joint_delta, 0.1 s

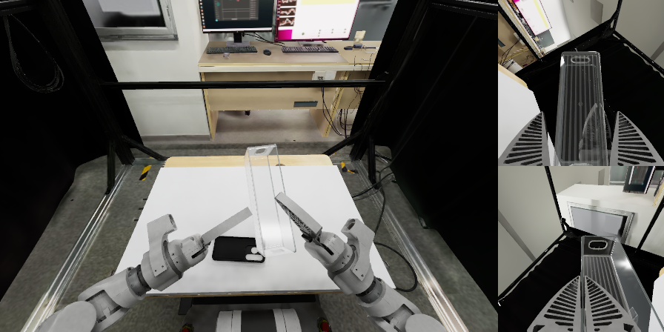R joints -93 -4 11 -115 63 -36 64, 323 -58 264, 60 67 43, 52 8 -85, 4. L joints 91 19 -11 -119 -61 38 -56, 317 31 217, 47 -86 18, -51 -10 86, 119. Base. Camera 50 27 641, 71 -2 -70, -3 -100 0

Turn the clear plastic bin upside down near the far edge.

R500500500500500500500496 L493494509496501500514500 B500500500
